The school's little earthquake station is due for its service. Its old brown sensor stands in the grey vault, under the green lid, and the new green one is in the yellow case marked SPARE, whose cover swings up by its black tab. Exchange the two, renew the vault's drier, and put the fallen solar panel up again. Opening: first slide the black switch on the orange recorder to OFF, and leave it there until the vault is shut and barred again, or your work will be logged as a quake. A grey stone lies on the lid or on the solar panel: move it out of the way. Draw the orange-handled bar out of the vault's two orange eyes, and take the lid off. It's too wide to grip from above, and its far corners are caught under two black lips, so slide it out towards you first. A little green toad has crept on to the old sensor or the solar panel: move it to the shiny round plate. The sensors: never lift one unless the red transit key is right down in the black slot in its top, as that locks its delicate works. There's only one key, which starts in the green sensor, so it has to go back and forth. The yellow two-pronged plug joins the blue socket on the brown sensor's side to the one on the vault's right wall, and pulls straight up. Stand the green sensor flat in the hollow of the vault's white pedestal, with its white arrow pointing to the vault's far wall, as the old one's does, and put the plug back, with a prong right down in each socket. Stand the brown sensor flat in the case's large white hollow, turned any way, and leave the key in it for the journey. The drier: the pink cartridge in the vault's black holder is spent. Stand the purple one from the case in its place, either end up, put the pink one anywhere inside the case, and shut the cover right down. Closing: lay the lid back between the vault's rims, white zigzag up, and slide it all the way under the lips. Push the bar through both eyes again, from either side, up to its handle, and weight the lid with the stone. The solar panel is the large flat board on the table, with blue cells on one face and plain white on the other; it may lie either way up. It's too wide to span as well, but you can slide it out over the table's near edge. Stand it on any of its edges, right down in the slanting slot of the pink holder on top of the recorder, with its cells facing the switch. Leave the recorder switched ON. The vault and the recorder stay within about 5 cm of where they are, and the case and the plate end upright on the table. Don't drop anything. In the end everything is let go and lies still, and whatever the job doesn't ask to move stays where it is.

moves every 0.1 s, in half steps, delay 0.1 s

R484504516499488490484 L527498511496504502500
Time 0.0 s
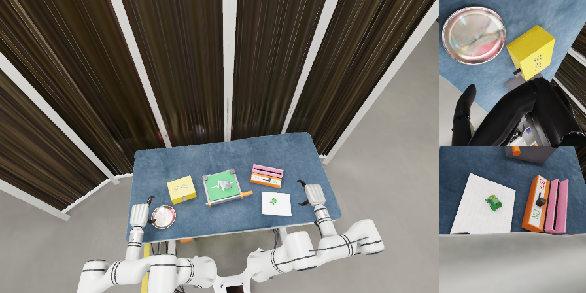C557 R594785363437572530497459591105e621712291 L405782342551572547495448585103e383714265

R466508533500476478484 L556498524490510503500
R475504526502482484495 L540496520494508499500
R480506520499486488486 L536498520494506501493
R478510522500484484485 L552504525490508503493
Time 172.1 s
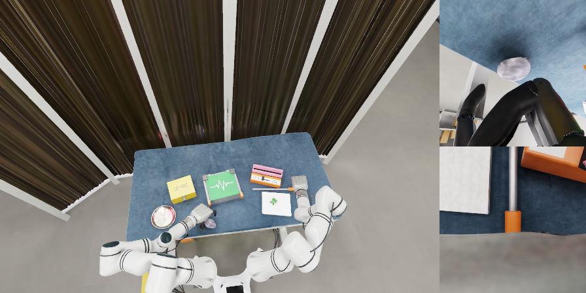C557 R599818382482598500502501600026e601716325 L474807332540586468563500578080e389727281

R500502500500500500470
R500500500500500500491
R500500500500500500494
R500500500500500500494
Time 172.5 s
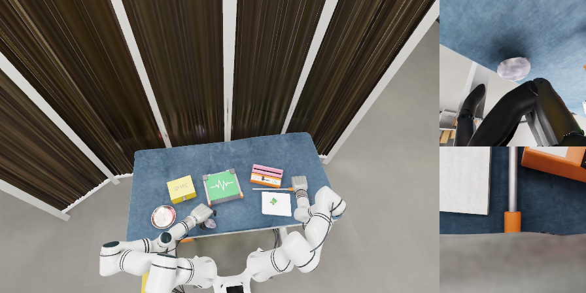C557 R599818382482598500502501600017e601715325 L474807332540586468563500578080e389727281

R500500500500500500494
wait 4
R500486500
R500472500
R499454506500492500490
R497444508502486500490
R480436514502480500490
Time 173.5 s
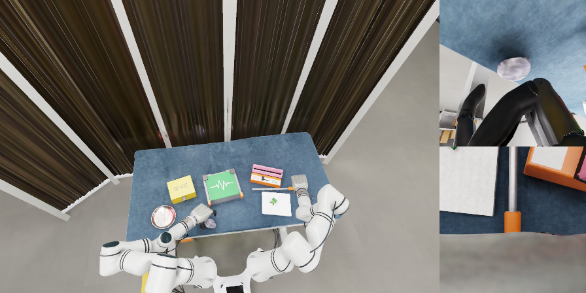C557 R597810382481598498494501600017e602708324 L474807332540586468563500578080e389727281

R462436516500476502490
R458458516502480502490
R471484507502488500490
R474498501500492500490
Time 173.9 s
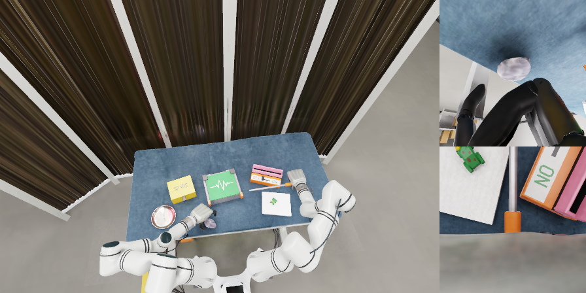C557 R590804384480598496483501598017e603701324 L474807332540586468563500578080e389727281

R477498504500492500490
R479498504500494500490
R484498502500496500490
R484498502500496502490
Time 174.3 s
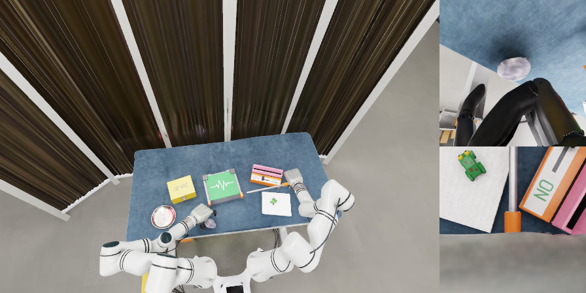C557 R587804384481598495478501598017e602701325 L474807332540586468563500578080e389727281

R484498502502494502490
R483498504
R492498503
R496498504
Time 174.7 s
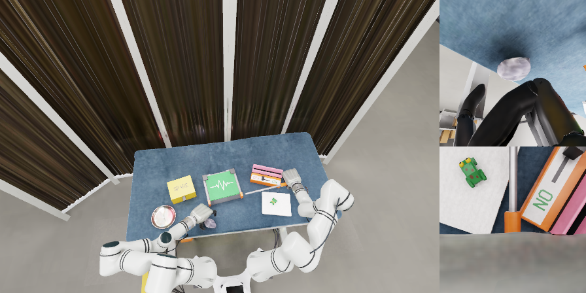C557 R584804384480598494476501597017e602701325 L474807332540586468563500578081e389727281

R498498504
R498498504
R498496504
R500496504
hold
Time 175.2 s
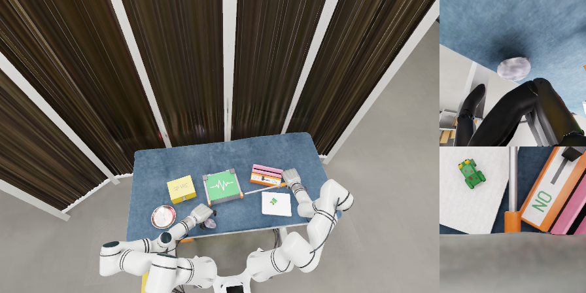C557 R584804384480598494476500597017e602702325 L474807332540586468563500578081e389727281

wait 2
R492498499500498498490
R486498499
R478498496
R477500494
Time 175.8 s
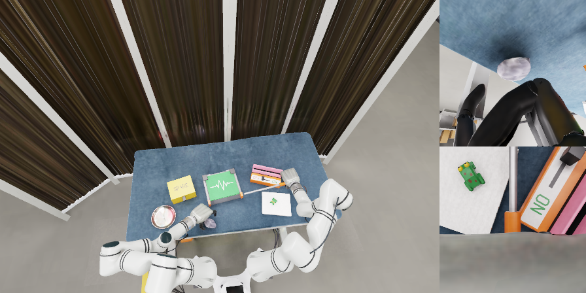C557 R581803384481598495475500597017e601701326 L474807332540586468563500578081e389727281

R475502493
R477502494
R465502490
R455502489
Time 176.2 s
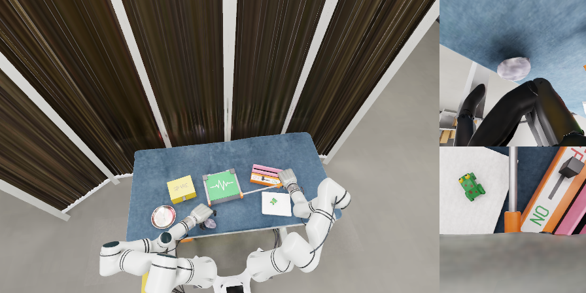C557 R577803383482598495475500597017e599702328 L474807332540586468563500578081e389727281

R437502483
R428502480
R443502486
R443502486
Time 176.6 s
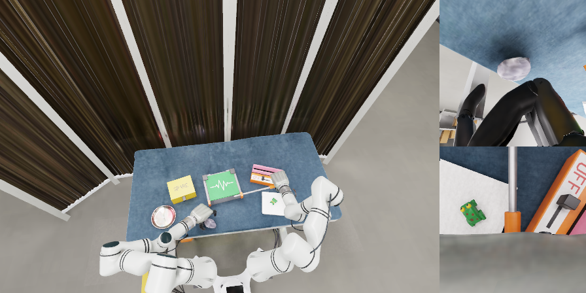C557 R565803380481598495475500597017e594705331 L474807332540586468563500578081e389727281

R439502484
R437502483
R441502484
R443500484
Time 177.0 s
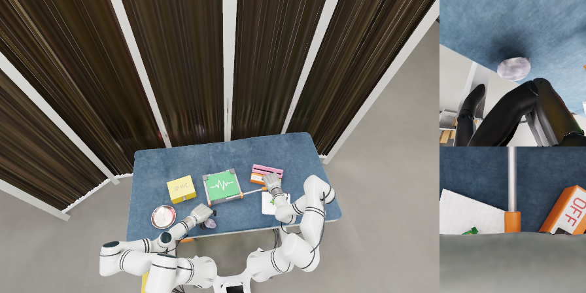C557 R556803378482598495476500597017e588709334 L474807332540586468563500578081e389727281

R439500484
R465502490
R473502491
R473502491
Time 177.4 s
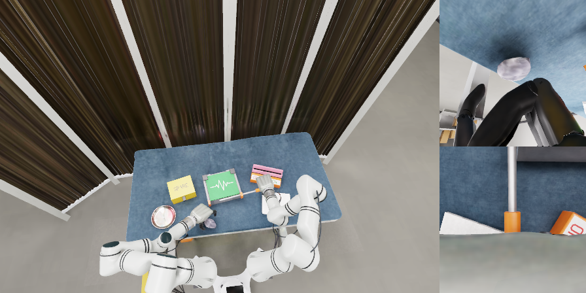C557 R548803376481598495475500597017e583712337 L474807332540586468563500578081e389727281

R469502491
R475502491
R481500494
R483500494
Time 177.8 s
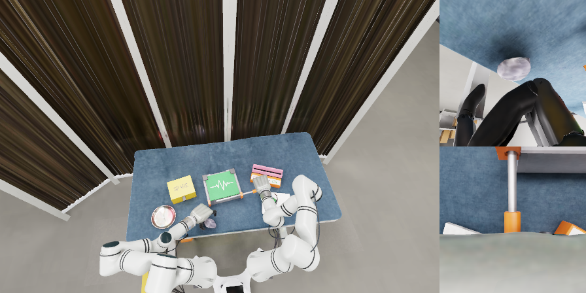C557 R542803375481598495475500597017e579714338 L474807332540586468563500578081e389727281

R483502494
R483502494
R484502494
R490500497
